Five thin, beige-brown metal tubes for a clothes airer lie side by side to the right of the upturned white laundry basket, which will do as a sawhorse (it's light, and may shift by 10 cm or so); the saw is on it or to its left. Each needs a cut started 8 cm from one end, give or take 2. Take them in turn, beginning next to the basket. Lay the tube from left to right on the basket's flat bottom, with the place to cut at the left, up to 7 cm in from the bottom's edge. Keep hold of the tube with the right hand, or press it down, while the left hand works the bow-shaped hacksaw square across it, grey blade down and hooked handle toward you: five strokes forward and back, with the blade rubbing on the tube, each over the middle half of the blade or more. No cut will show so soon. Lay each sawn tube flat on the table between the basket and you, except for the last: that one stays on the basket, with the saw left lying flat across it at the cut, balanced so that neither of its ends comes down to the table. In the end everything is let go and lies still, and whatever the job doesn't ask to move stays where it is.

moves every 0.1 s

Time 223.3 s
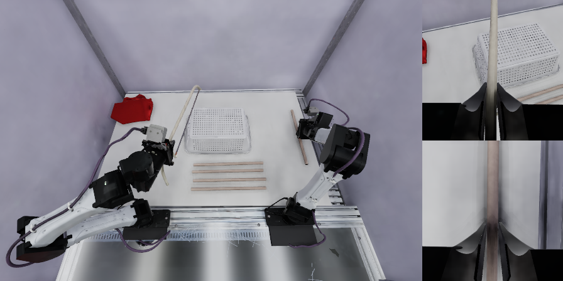C559 R617712387501570572600499499014 L464637332528518594596501472011

R483451489496496501490
R475433490497491500490
R461425496501485499490
R469436504504486498490
R461442503505482499490
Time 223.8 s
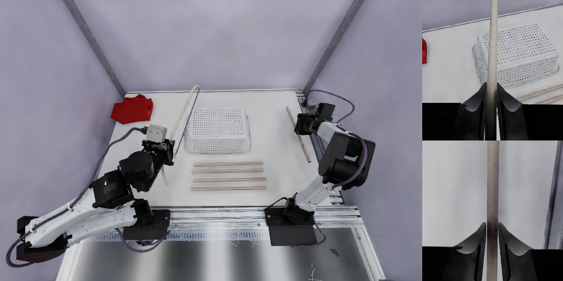C559 R607698383494574567600501508014 L464637332528518594596501472011

R454447500503479500490
R444442498504476499490
R455444502506480499490
R454439502508480499490
R453439500508479500490
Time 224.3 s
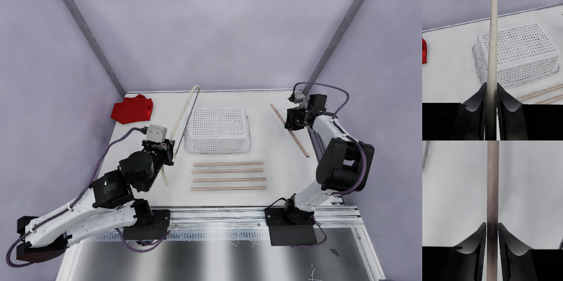C559 R591687382479576562596502529014 L464637332528518594596501472011

R449444499507478500490
R445446498507478501490
R447450497507479501490
R450458496507481501490
R450462496507481501490
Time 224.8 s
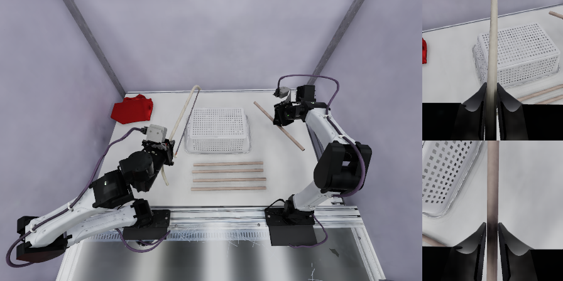C559 R574679382467576556588503548014 L464637332528518594596501472011

R449465496508481501490
R448467497508481502490
R448469498508481502490
R448471499508481503490
R448474500507481503490
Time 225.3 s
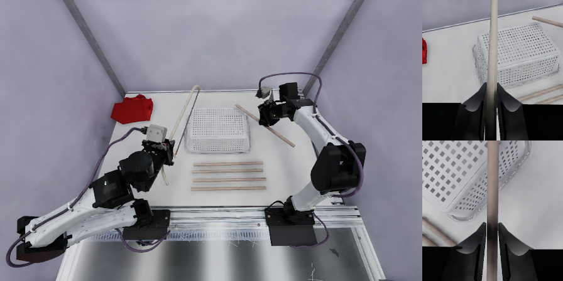C559 R554675380455575548575502567014 L464637332528518594596501472011

R448478500506482503490
R448481499505482503490
R447481498505482503490
R447479499506481503490
R447479499506481504490
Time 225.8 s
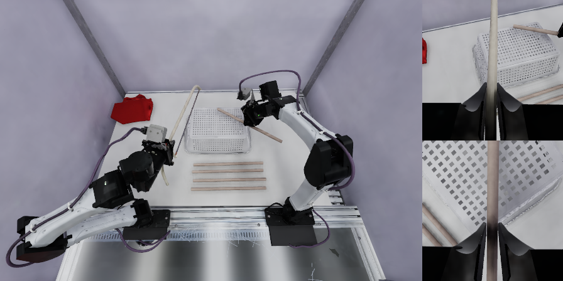C559 R535675379446575538560502580014 L464637332528518594596501471011

R447479498505481504490
R447480497505481504490
R447480497505481504490
R447481496505481504490
R448482495504481504490
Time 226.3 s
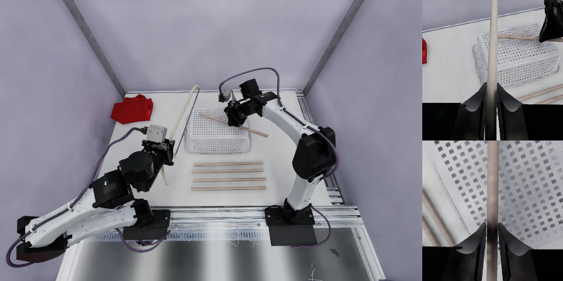C559 R517676378440575527543502590014 L464637332528518594596501472011

R448483495504481504490
R456495495503484505490
R465503495503487505490
R474507495503490505490
R478505499505492505490
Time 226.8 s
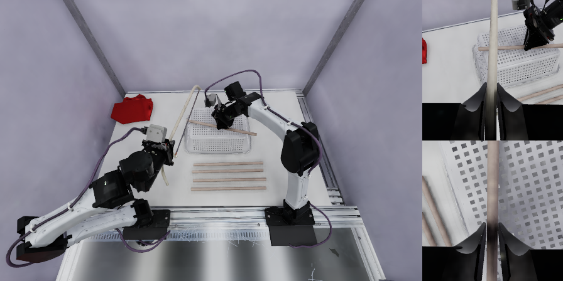C559 R505681377437576518531504595014 L464637332528518594596501472011

R482500500505493505490
R485499500505494505490
R488499501505495506490
R490499500504495505490
R493499497503495504490
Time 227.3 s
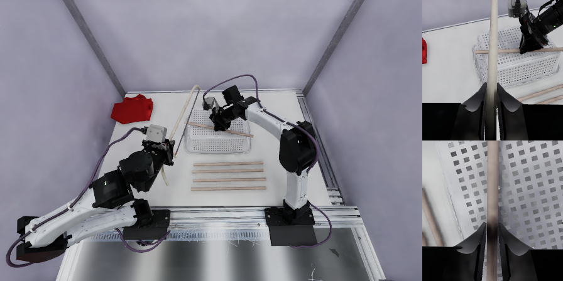C559 R502685378435574518528502596014 L464637332528518594596501472011

R496500495503496503490
R497502493502496503490
R499502492502497502490
R501502490501497501490
R501502490500497501490
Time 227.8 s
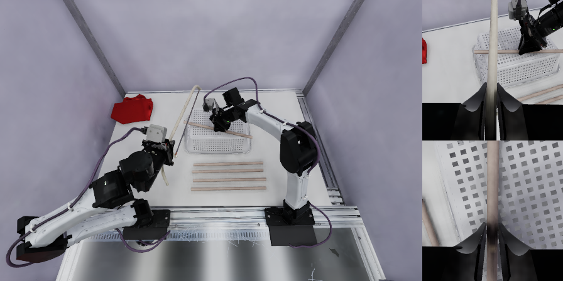C559 R501686378433572519528500596014 L464637332528518594596501471011

R501502490500497500490
R501502490499497500490
R501502490499497500490
R501502490498497500490
R501502490498497500490
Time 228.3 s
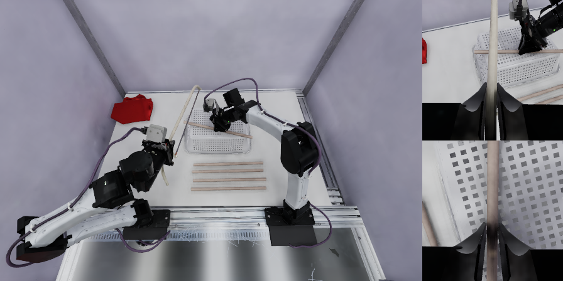C559 R501686378432571520527499596014 L464637332528518594596501471011

R501502491498497499490
R501502491498497499490
R502502492498498499490
R502502492497498499490
R502502493497499499490
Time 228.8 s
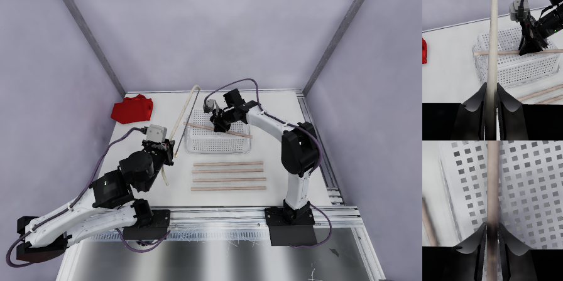C559 R501686377432571519525498597014 L464637332528518594596501471011

R502502494497500499490
R501502496
R501501496
R501501497
R501501498
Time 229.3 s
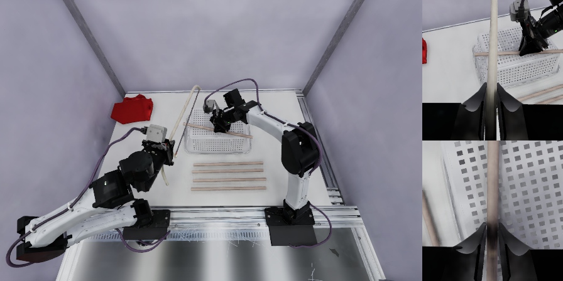C559 R501686376431571518524499597014 L464637332528518594596501471011

hold
hold
hold
R501501500 L505502513498500501490
R501502501501501499490 L510504527496499501490
R501503502 L515506540494499501490
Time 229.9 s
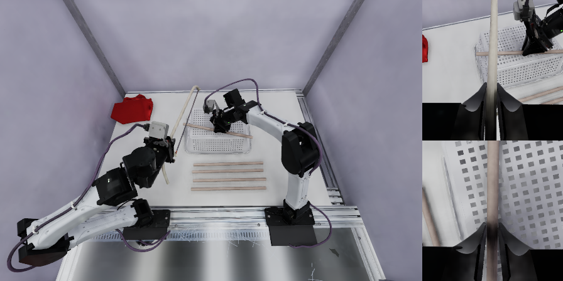C559 R501686376431571518524499597014 L464639337524522595597502475011

R501503502 L520504544494500500490
R501503502 L525498542495503498490
R501502502 L526494541497504497490
R501502502 L524487542499503495490
R501503502 L523485544500502495490
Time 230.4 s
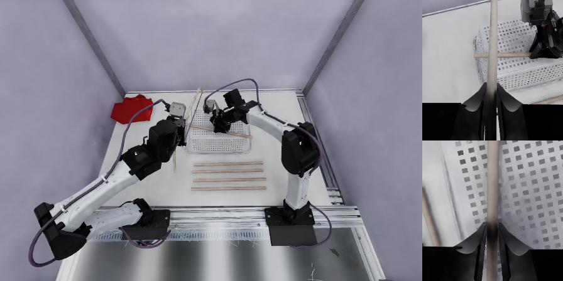C559 R501686376431571518524499597014 L471646354520536591597505477011

R501503502 L522487545500501495490
R501502502 L521494544499501496490
R501502502 L519499542499501496490
R501503502 L517503541499501497490
R501503501 L513510531499500497490
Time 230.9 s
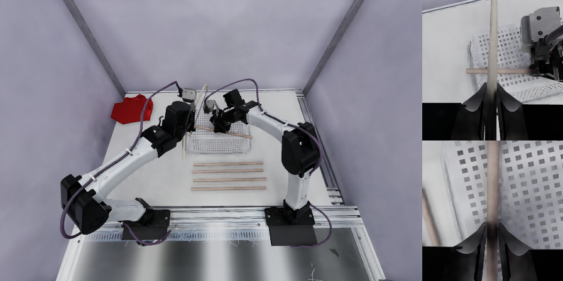C559 R501686376432571518524499597014 L478652370519544588597504477011

R501503501 L510512522500500496490
R501503501 L507511513501500496490
R501502501 L505509510501500495490
R501502500 L503510509501499496490
R501502500 L501510507501499496490
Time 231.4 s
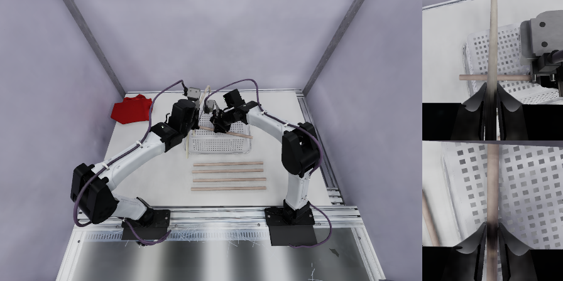C559 R501686376432571518524499597014 L480657374519545587597503477011

R500502501 L499513504500499497490
R500502500 L498513502
L498512502
L499512502500499497490
L499511502
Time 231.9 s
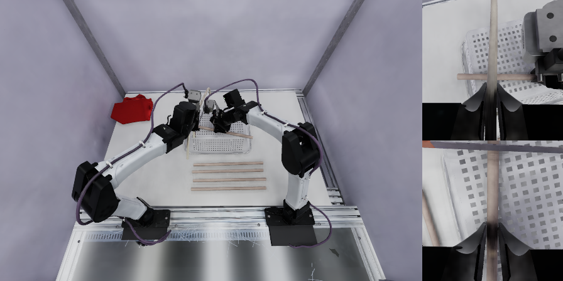C559 R501686376432571518524499597014 L480660374519546587597503477011

L499511501
L499512501
L498511501
L498508501
L498507501
